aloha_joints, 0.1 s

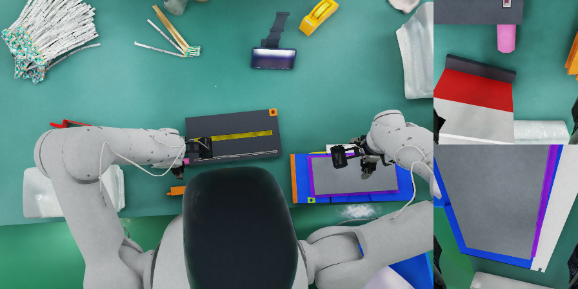R joints -115 41 74 -104 -47 -48 5, 251 -470 108, -23 0 -97, 97 0 -23, 121. L joints 140 79 -117 -118 -6 -4 -25, 293 136 93, 1 -4 -100, -100 -4 -1, 121. Camera 147 17 1279, 16 -1 -99, -6 -100 0
[2.436, 1.379, -2.034, -2.055, -0.103, -0.065, -0.431, 1.00, -2.009, 0.716, 1.295, -1.818, -0.828, -0.830, 0.092, 1.00]

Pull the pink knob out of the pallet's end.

[2.485, 1.395, -2.026, -2.023, -0.093, -0.056, -0.418, 0.75, -2.084, 0.688, 1.330, -1.791, -0.841, -0.790, 0.104, 0.79]
